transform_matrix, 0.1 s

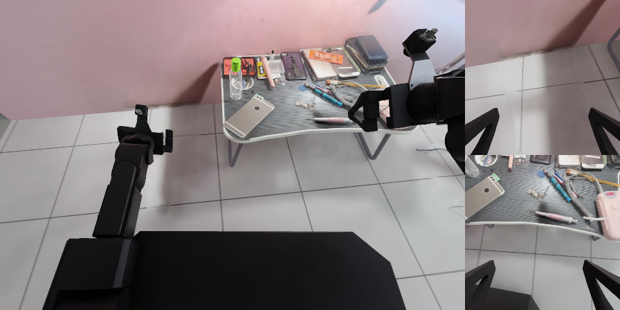R 497 -255 192, 57 10 -82, 18 -98 0, 99. L 602 285 -20, 82 12 -56, 3 -98 -17, 100. Base. Camera 218 25 503, 50 1 -87, 0 -100 -1
right matrix: 0.805 0.178 0.565 0.497 0.146 -0.984 0.102 -0.255 0.574 0.000 -0.819 0.192; gripper: 0.099
left matrix: 0.571 0.028 0.820 0.602 -0.125 -0.985 0.120 0.285 0.811 -0.172 -0.559 -0.020; gripper: 0.100
base: 0.000 0.000 0.000

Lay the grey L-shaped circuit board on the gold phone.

right matrix: 0.806 0.178 0.565 0.497 0.145 -0.984 0.103 -0.255 0.574 -0.001 -0.819 0.192
left gripper: 0.099
base: 0.009 0.004 0.000
